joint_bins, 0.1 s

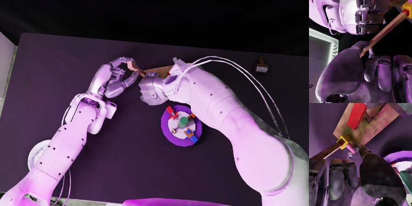R joints 95 5 -49 45 -132 -39 23, 526 86 51, 50 13 -86, 26 -96 1, 13, tips -43 -85 195, -41 -106 196, -24 -78 97, -4 -79 90, 16 -86 80. L joints 28 -36 54 78 -69 -11 17, 546 141 172, 36 -93 -9, 93 37 -5, 9, tips -39 91 190, -40 109 191, -24 82 99, -5 83 92, 16 87 82. Camera 238 50 953, 26 3 -97, 11 -99 0

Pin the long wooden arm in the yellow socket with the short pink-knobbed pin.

128 128 128 129 127 130 125 0 128 128 128 128 128 128 128 128 128 128 128 128 128 128 128 128 128 128 128 128 128 128 0 128 128 128 128 128 128 128 128 128 128 128 128 128 128 128
